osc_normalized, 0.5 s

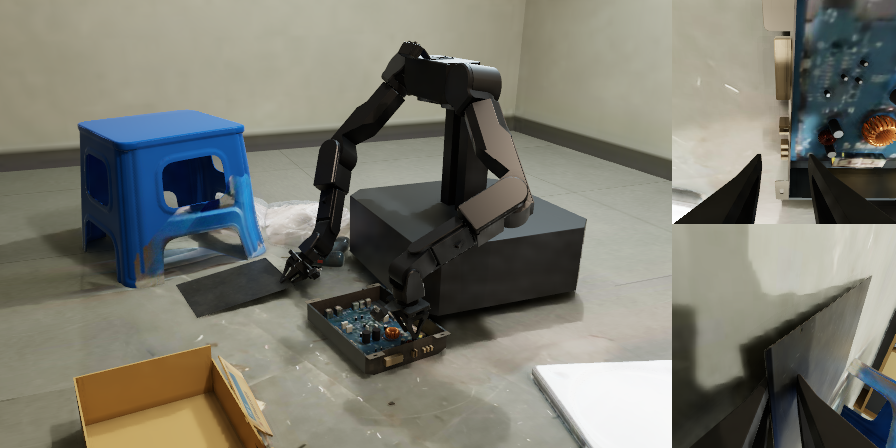R 478 -77 35, 74 2 -68, 67 9 73, 20. L 290 446 100, -15 -2 -99, 16 -99 0, 36. Camera 944 1691 897, -32 -88 -34, -94 34 0

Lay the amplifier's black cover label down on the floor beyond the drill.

[0.003, 0.000, 0.002, 0.000, 0.000, 0.000, 0.66, 0.000, 0.000, 0.000, 0.000, 0.000, 0.000, 0.24]
